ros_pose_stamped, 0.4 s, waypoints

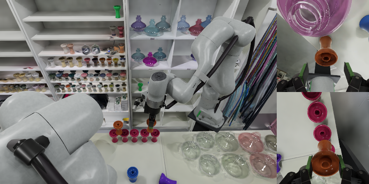R 150 -7 390, 4 4 -100, 55 -83 -1, 55. L 334 510 325, -29 -6 -96, 20 -98 0, 80. Camera -206 473 1136, 53 -55 -65, -72 -69 0
right_pose: {position: {x: 0.1495, y: -0.0067, z: 0.3898}, orientation: {x: -0.957, y: -0.289, z: -0.025, w: 0.013}}
right_gripper: {position: 0.0551}
left_pose: {position: {x: 0.3337, y: 0.5103, z: 0.3252}, orientation: {x: 0.984, y: 0.097, z: -0.148, w: 0.014}}
left_gripper: {position: 0.0798}

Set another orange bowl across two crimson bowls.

right_pose: {position: {x: 0.1500, y: -0.0056, z: 0.3811}, orientation: {x: -0.957, y: -0.289, z: -0.024, w: 0.011}}
right_gripper: {position: 0.0152}
left_pose: {position: {x: 0.3301, y: 0.5092, z: 0.3096}, orientation: {x: 0.984, y: 0.097, z: -0.150, w: 0.016}}
